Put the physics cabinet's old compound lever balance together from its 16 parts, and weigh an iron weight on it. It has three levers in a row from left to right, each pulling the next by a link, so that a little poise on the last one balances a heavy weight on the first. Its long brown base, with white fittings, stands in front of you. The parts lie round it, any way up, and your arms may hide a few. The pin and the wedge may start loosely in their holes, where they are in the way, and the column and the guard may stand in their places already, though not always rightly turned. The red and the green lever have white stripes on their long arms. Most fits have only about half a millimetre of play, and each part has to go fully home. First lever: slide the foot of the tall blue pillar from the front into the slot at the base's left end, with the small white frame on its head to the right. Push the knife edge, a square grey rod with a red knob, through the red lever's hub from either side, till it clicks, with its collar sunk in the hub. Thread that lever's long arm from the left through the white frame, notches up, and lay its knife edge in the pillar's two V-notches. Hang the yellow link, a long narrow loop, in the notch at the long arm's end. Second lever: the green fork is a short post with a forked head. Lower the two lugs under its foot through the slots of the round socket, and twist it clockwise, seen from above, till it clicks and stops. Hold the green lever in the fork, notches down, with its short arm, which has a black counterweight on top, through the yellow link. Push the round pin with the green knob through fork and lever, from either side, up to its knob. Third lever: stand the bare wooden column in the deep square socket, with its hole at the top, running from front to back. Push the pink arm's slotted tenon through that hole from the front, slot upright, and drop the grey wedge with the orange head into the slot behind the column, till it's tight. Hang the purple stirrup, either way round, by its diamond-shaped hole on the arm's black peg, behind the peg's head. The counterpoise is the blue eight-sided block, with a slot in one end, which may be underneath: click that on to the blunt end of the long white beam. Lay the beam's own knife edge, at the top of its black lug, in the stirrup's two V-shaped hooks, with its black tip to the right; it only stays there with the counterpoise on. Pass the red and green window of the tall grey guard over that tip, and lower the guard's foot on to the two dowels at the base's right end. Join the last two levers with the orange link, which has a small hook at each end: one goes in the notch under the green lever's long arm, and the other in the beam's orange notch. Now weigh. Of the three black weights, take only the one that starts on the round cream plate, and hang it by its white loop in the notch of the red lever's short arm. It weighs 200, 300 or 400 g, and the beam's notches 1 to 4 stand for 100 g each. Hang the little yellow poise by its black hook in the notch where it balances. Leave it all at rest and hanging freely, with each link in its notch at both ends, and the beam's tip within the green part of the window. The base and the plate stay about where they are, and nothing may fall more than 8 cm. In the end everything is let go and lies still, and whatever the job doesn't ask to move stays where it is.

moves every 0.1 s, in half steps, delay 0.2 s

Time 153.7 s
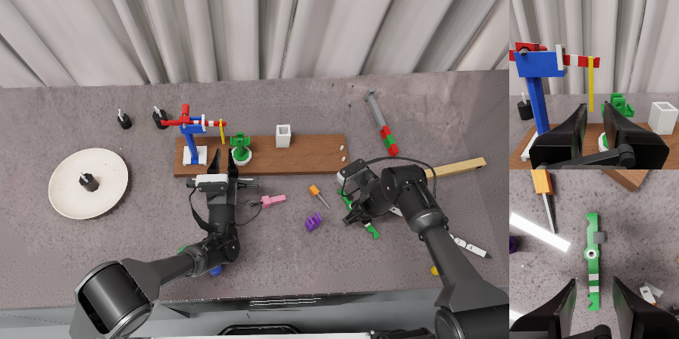C563 R566702326498599510586497551039 L486680354500501600600501500018

R500526500489498499500 L493492501
R500518497492498499500 L494490499
R500514497494498499500 L494490499
R500512500494498499500 L493490501
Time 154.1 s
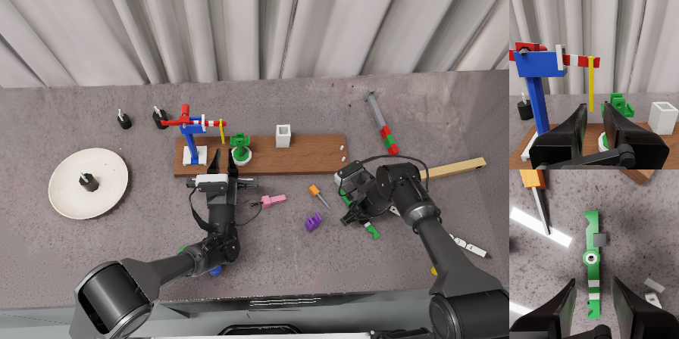C563 R566706326498600505586499551038 L486680354500501600600501500018

R500514500494498499500 L494490499
R500516497493498501500 L494492499
R500514497494498499500 L494492499
R500508497 L493492501
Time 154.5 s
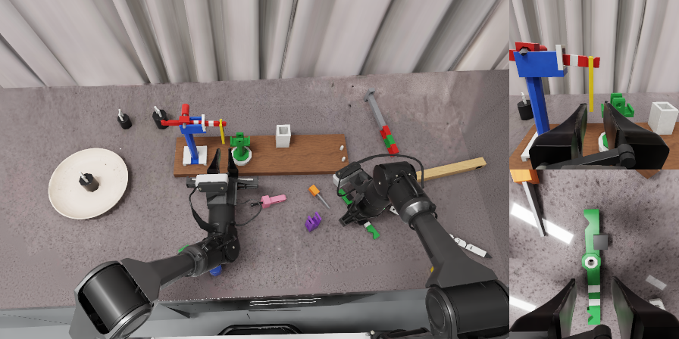C563 R566709326499600502586500551038 L486680354500501600600501500018

L494490499
R499498496 L494490499
R499496496 L496492501
R499496496 L496492501
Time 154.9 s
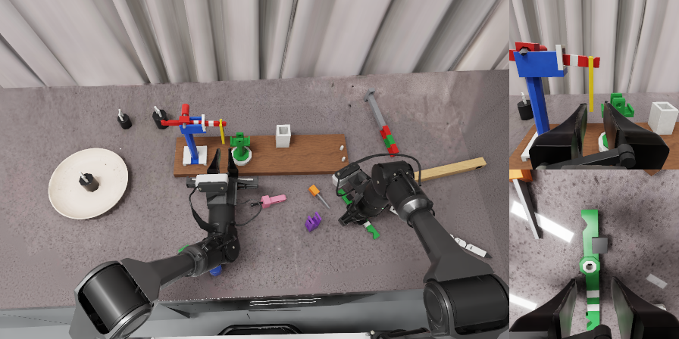C563 R566711326499600500586501551038 L486680354500501600600501500018

R499496496 L494490499
R499498496 L494490499
L496490501
L494490499
L494490499
L494490499
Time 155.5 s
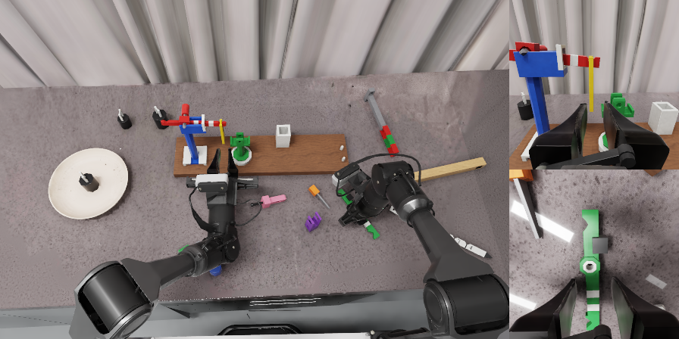C563 R566711326499600500586501551038 L486680354500501600600500500018

L496492501
L496490501
L494490499
R499498498498500501462 L494492499
R499498498500500500462 L496492501
R500498500500500500476 L496490501
R498498501500500500488 L494490499
R498498501500500500488 L494492499
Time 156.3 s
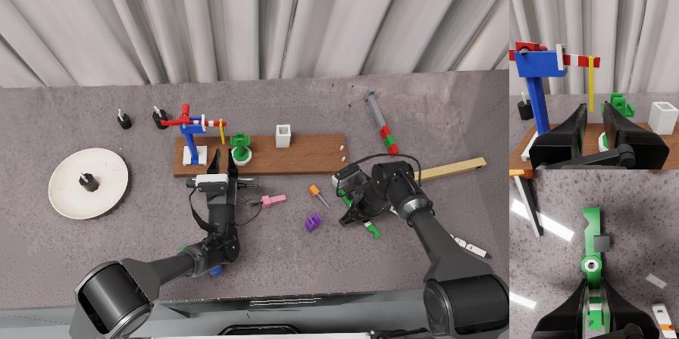C563 R567711326499600500586501552014 L486680354500501600600500500018

R498498501500500500488 L496492501
L494492499
L494490499
R498484501504500502490 L494490499
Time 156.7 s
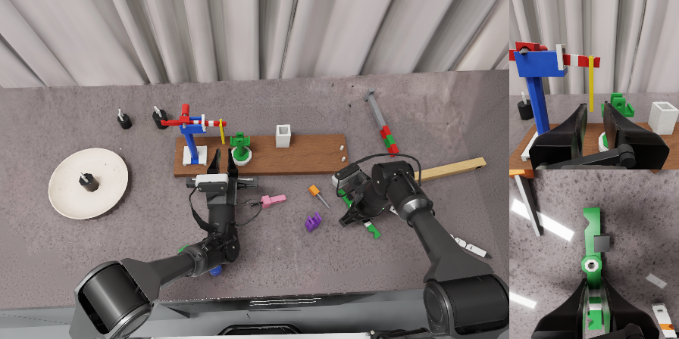C563 R566710326499600500586501552013 L486680354500501600600500500018

R500470503508500501490 L494492499
R500458500512500503490 L494492499
R501454502512500503490 L494490499
R501470502508500501490 L494490499
R501484502 L494492499
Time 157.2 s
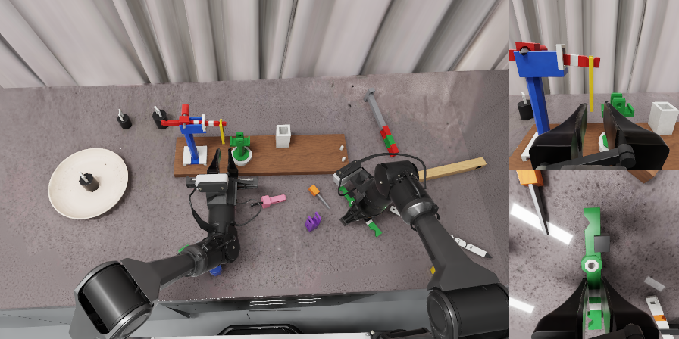C563 R566706326499600504585499552013 L486680354500501600600500500018

R501496502 L494492499
L494492499
L494490499
L494490499
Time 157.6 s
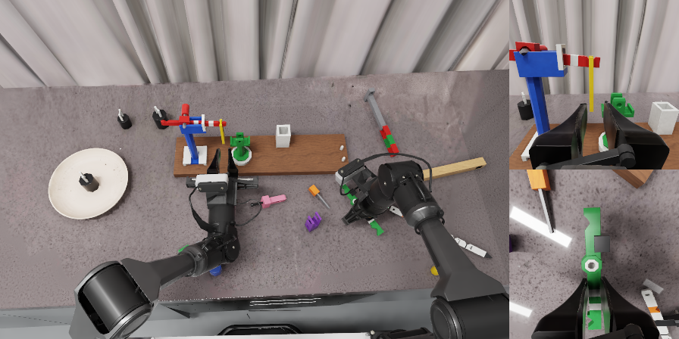C563 R566703326498600506585498552013 L486680354500501600600500500018

L494490499
L494492499
L494490499
L494490499
L494490499
L494492499
L496490501
R486490501505496503490 L496482482502500499512
R473480501511492507490 L497472464502500499512
R452464500518486514490 L510472471491510495507
R434454501524480517490 L524478489483520491500
R425448498526478520490 L539488505473528486500
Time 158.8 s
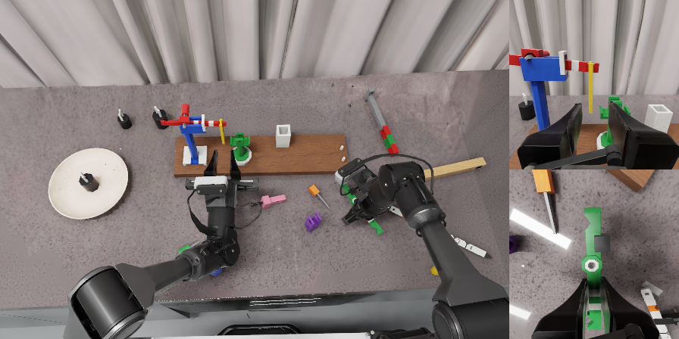C563 R565701326497600509585498553013 L486676351501500600600498499030

R422446495527476522490 L563508512462540484500
R441460496521482517490 L571528510461540490500
R442458495522482518490 L578530505460544488500
R438454493525482519490 L581522499460548485500
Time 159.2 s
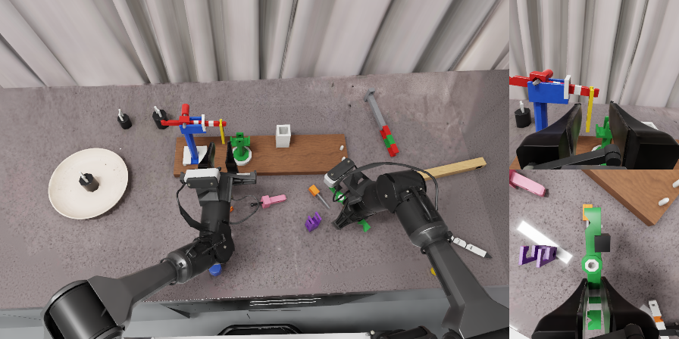C563 R554692325486597521578498562013 L486667351505501600599488495031

R445460495522484518490 L576522496464544487500
R441454493523484520490 L579512491464546487500
R437448488525482521490 L583506485463550486500
R445454492522484518490 L579508483467546488500
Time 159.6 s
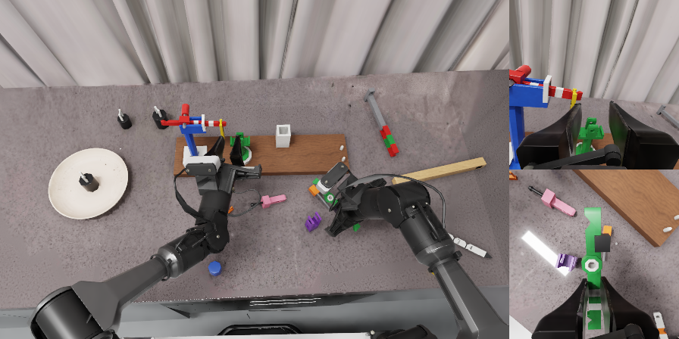C563 R546685322476593529572497569013 L491664352517509598596478485031

R442446488525482521490 L581502474465550485500
R435438483528480526490 L585494466462554484500
R432426475531480529490 L588484453458562482500
R431422471530478532490 L589478442456564484500
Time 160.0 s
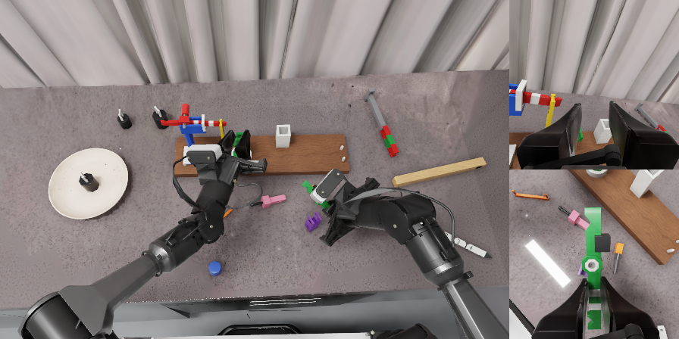C563 R539677318466587535566495575013 L497659353531514594591467475031

R442430475525482529490 L582476430454564483500
R449440481523486525490 L578472421456564486500
R465460497515494519490 L568474408451564490500
R475476510511498514490 L557480398451564496500
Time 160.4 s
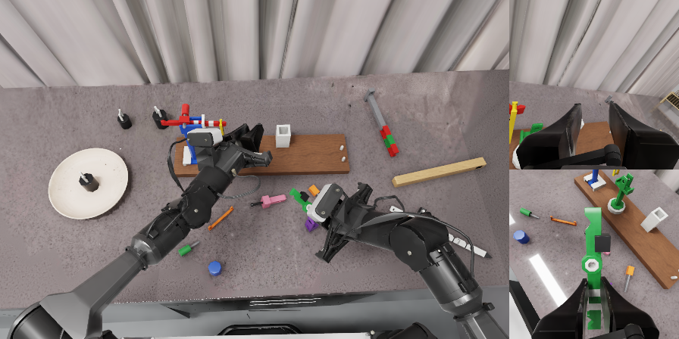C563 R530666311451577540556493582013 L504649349552519583579452461031

R480486516507500512490 L546488387448564503500
R482488519506502511490 L537494376448564505500
R482488519506502511490 L527502369446564509500
R483488521506504511490 L517510361444562513500
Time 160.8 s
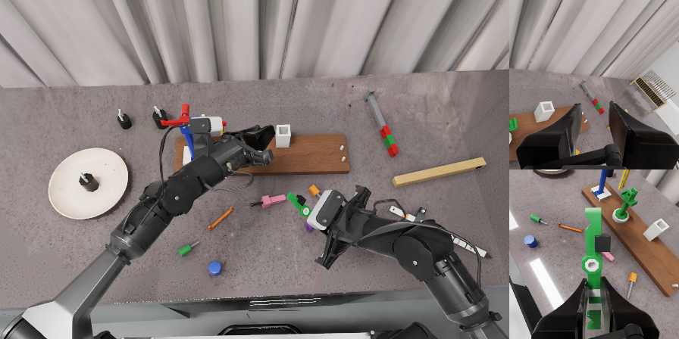C563 R528664309448575541554492584013 L509640340570526566567442453031

R486490518506502508490 L508522359444560519500
R490496513504502505490 L505530361445556521500
R493500508 L504532382452548517500
R495502504 L512540396456542515500
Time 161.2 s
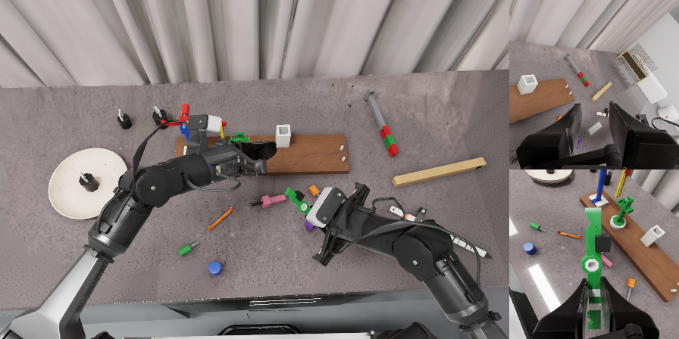C563 R527662311445571544555491583013 L508637328580539546560437450031

L521546404460540514500
L523546410462538513500
L531546420465534510500
L532546428465532507500
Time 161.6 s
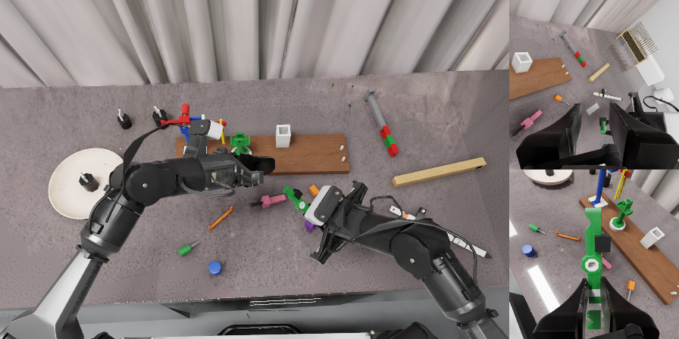C563 R526662312445571544555491583013 L508638321581547535559436451031

L533544435467528506500
L531542440469528506500
L530540441471526505500
L530540441471526505500
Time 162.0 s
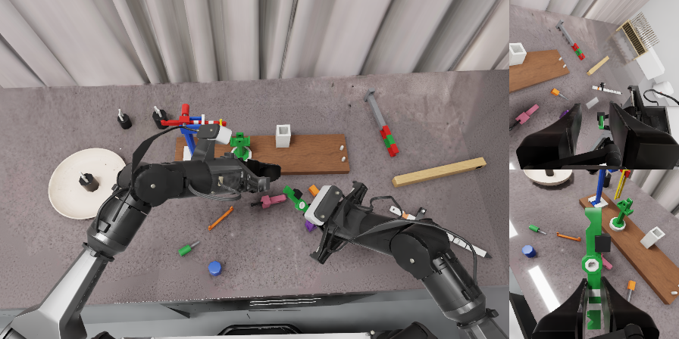C563 R526662312445571544556492583013 L511641319581550532559436451031

L528540442471526505500
L524540440471526505500
L518538439469524506500
L516534439471524505500
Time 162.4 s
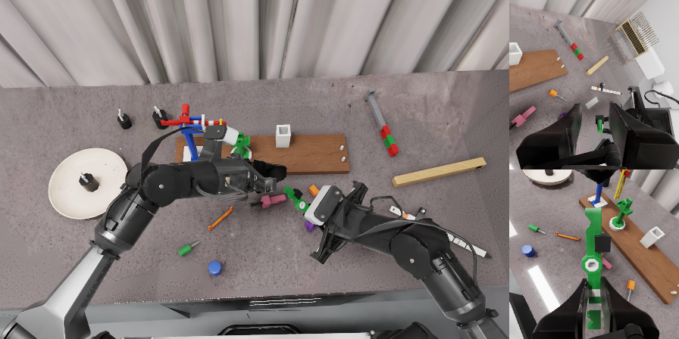C563 R526662312445571544556491583013 L513642320581550531558436451031

L514536438469526506500
L513536439469526506500
L514536438469526506500
L510532439472524507500
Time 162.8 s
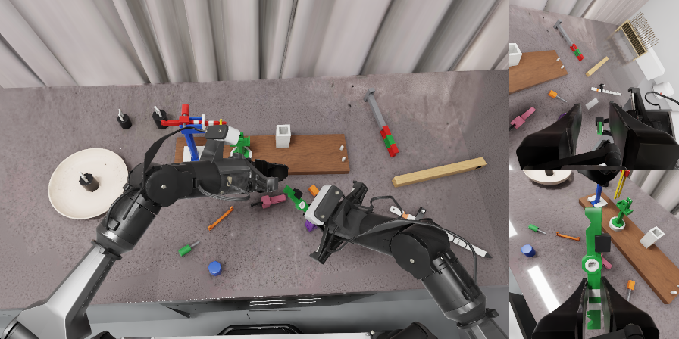C563 R526662312445571544556491583013 L514642320581549531559436451031

L505524442477522506500
L503520449482520506500
L499518457485516507500
L498518466488514507500
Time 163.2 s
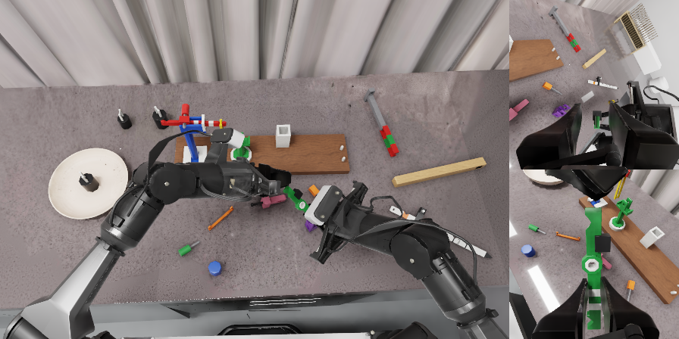C563 R526662312445571544556491583013 L515644317582551525556432453031

L497514474492510506500
L496510482494508505500
L498506491
L499502496
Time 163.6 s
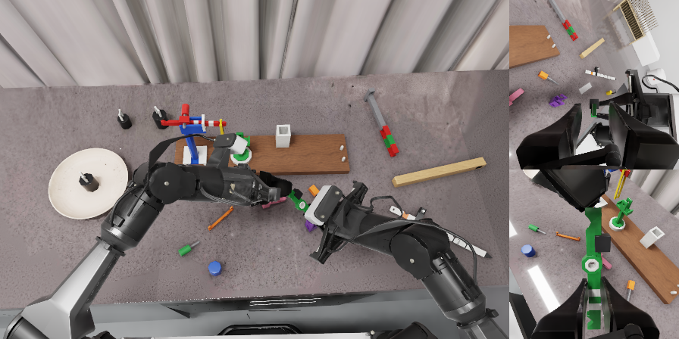C563 R526662312445571544556491583014 L515645313582554518555431453031

hold
hold
hold
hold
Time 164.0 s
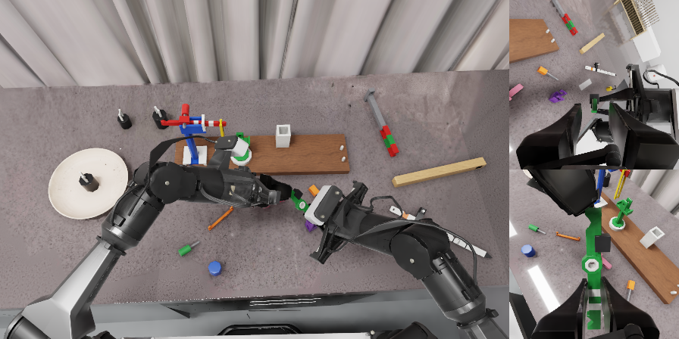C563 R526662312445571544556491583014 L515646312582555515555431453031

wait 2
L514508504
L526516507
L532520508
L525512506
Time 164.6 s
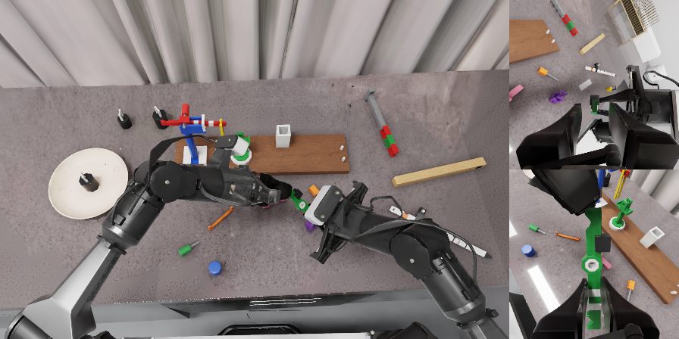C563 R526662312445571544556491583014 L516647313582555515555431454031

L522508505
L519506505
L521506504
L518506504
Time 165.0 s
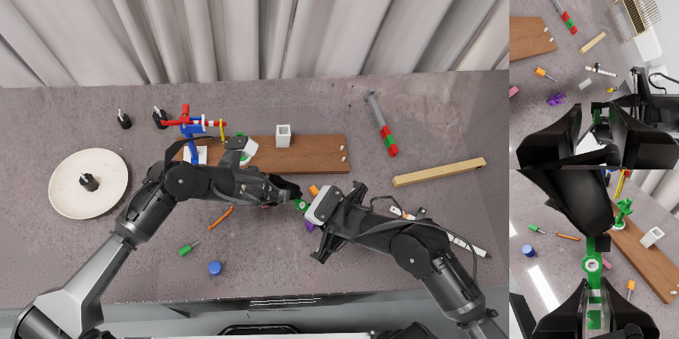C563 R526662312445571544556491583014 L520650314582555514555430454031

L518506504
L518504504
L515504503
L510500503
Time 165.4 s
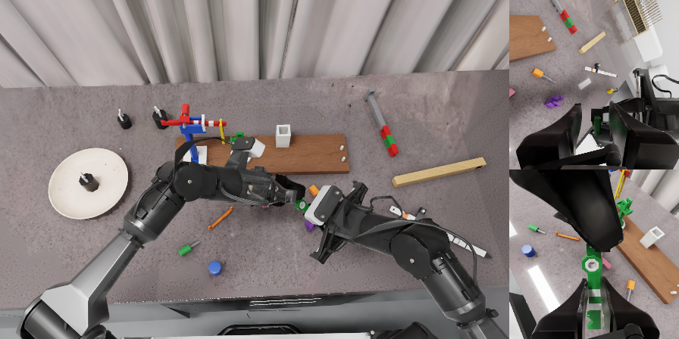C563 R526662312445571544556491583014 L522651314582555514555430454031

L506496501
L503494500
L502494499
L502494499
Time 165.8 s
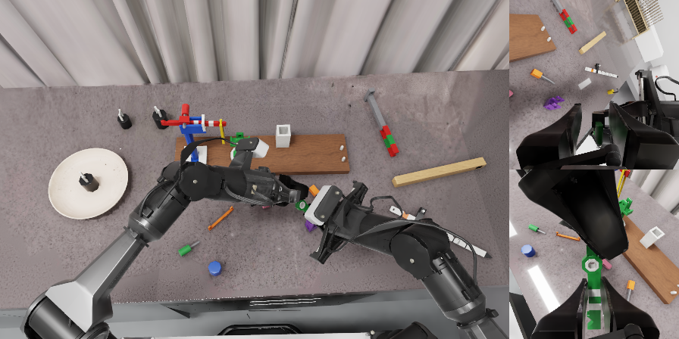C563 R526662312445571544556491583014 L524652315582555514555430454031

L502494499
L502494499
L499496498
L499496498
L499496498
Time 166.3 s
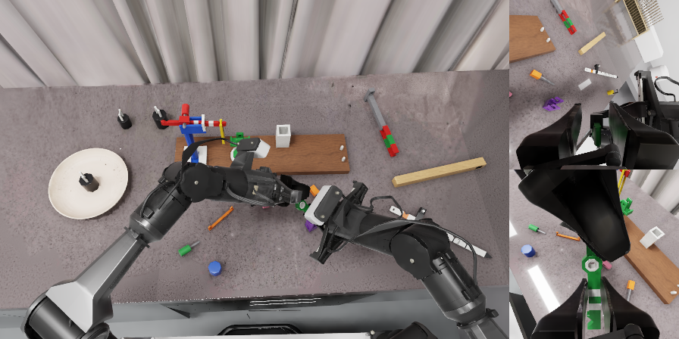C563 R526662312445571544556491583014 L524652315582555515555430454031

L499496498
L499496498
L499496498
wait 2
L500500500503502500469
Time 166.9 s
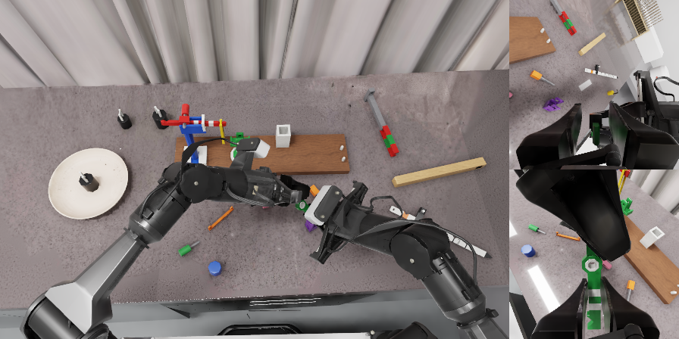C563 R526662312445571544556491583014 L524652315582555515555431454031

L500500500503502500469
L500500500503502500483
L500500500501502502488
L500500500501500502488
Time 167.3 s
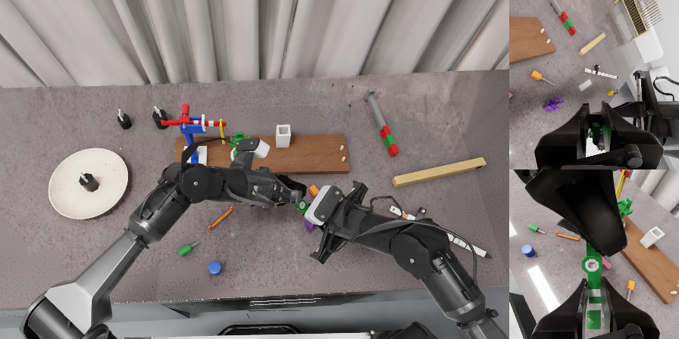C563 R526662312445571544556491583014 L524652315582555515555431454013

L500500500500500500488
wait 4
R500500500500500500514
R500500500500500500514
R500500500500500500511
hold
hold
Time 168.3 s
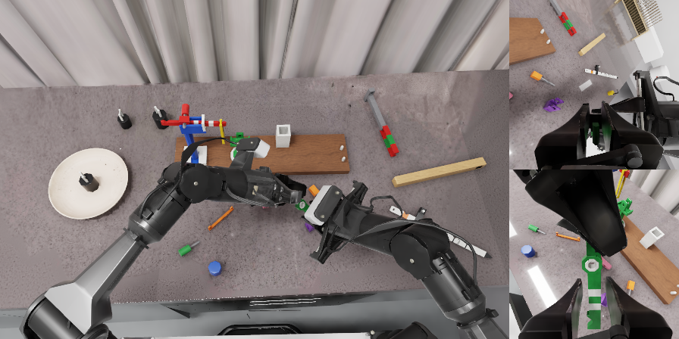C563 R526662312445571545556491583026 L524652315582555516555431453013

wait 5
R514486489
R527472479
R536458469
R540452463
R526468472
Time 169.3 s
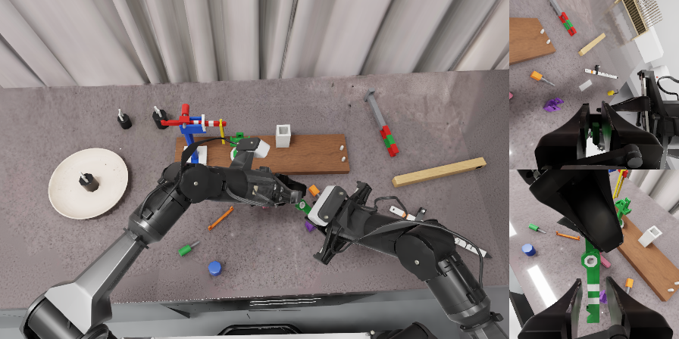C563 R529660311446571545556491582026 L524652315582555516555431453013

R512484480
R501496489
R499500493
R499500496
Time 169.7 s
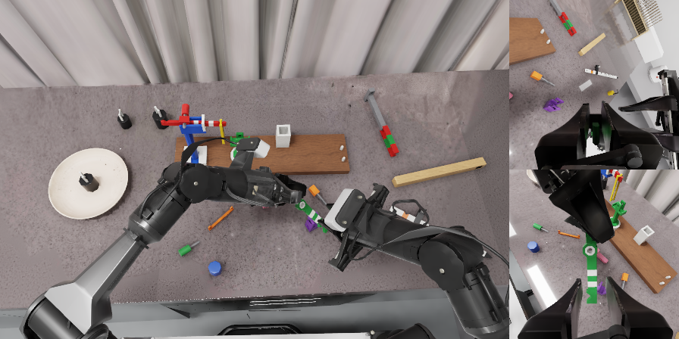C563 R533655307445571545556490582026 L524652315582555516555431453013

R499500496
R499500496
hold
hold
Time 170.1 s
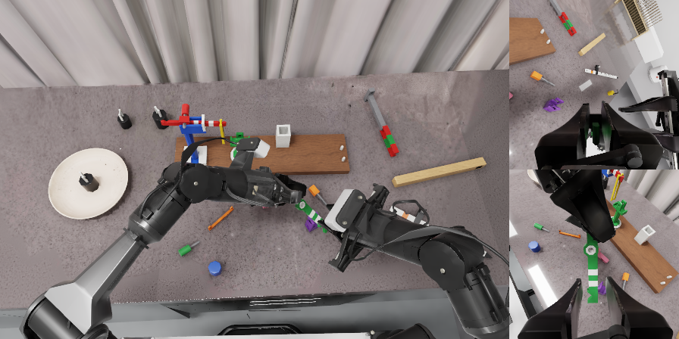C563 R533655307445571545556491583026 L524652315582555516555431453013

hold
hold
R498500501494506505506 L488498517505500496490
R494500502489510512506 L477494536509500493490
R492500503482518516500 L462490555517498489490
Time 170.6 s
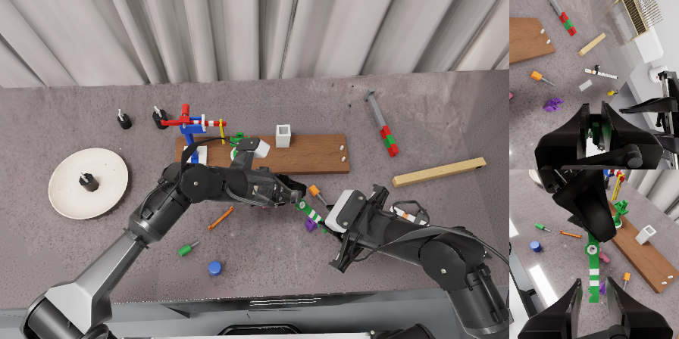C563 R533655307445571544556492583027 L524652315582555516555431453013

R492502506479522522500 L452488569522496485490
R493504508481520518500 L458490559520496487490
R492504512479524522500 L461488554518494488490
R490506513476528524500 L463484550518494488490
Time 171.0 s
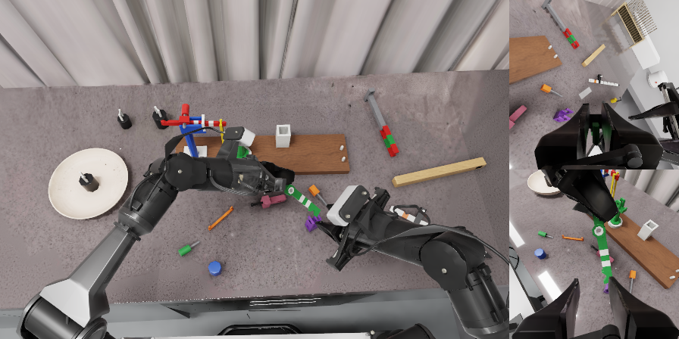C563 R532655306443570544563502578032 L518651323585549521552432449013

R488508517471532528500 L473488534514496492490
R488510517470532529500 L485492517508498494490
R488510517470530529500 L495496504
R488510517471532531500 L499496498
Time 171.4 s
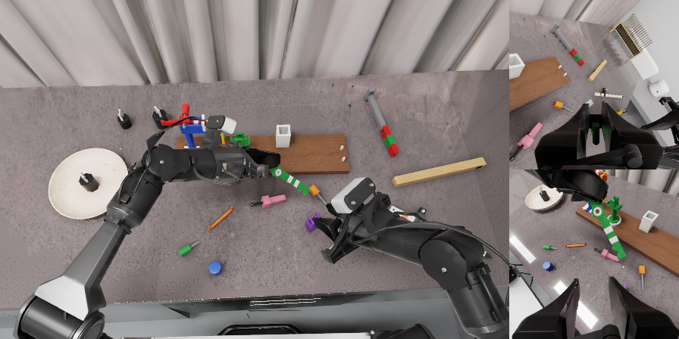C563 R531654307441568544572520567032 L512649331586542528551434444013

R489510519471532531500 L499496498
R489510519468532530500 L499496498
R489510519468532530500 L499496498
R491510517468532530500 L499498496
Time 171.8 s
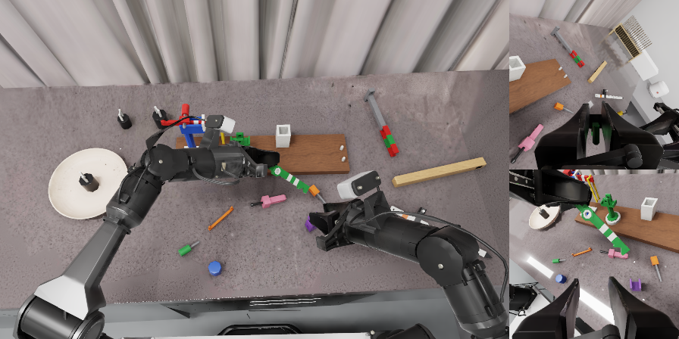C563 R530655308438565544577540550032 L512649331586542529550434444013

R492510519470532529500 L499498496
R492510519470530529500 L501500494
R492510519470530529500
R492510519470530529500
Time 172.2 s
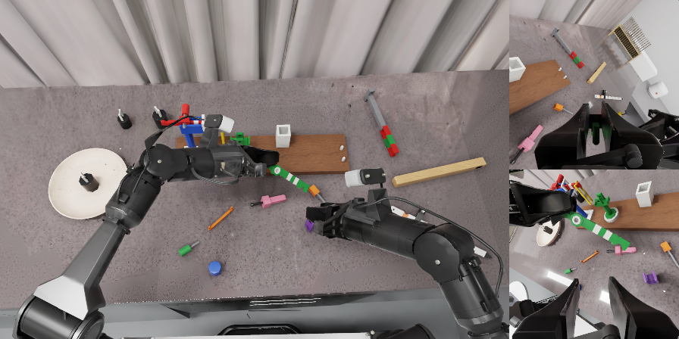C563 R529656309435562544576559529032 L512649331587541529550434444013

R494510518468530530500
R494510518468530530500
R494510518468530530500
R494508518468530530500
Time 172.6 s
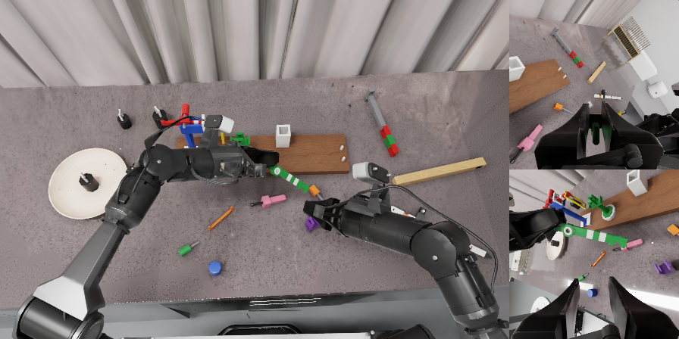C563 R528656311433559545568573506032 L512649331587541528550434444013

R496508518470530529500
R496510518470530529500
R496510518468530530500
R496510518468530530500
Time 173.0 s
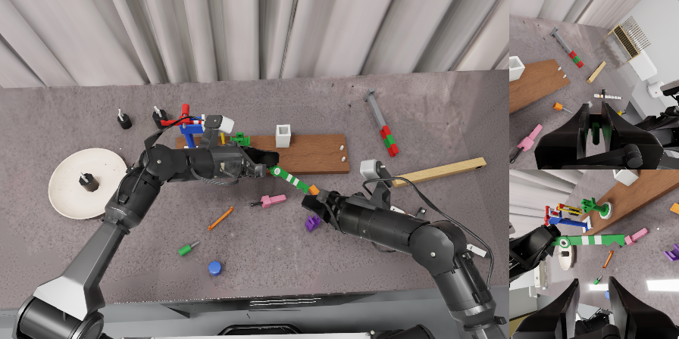C563 R527657312431556547555582483032 L512649331587541528550434444013

R498510517467528529500
R498510517467528529500
R498510517468528530500
R498512517468528530500
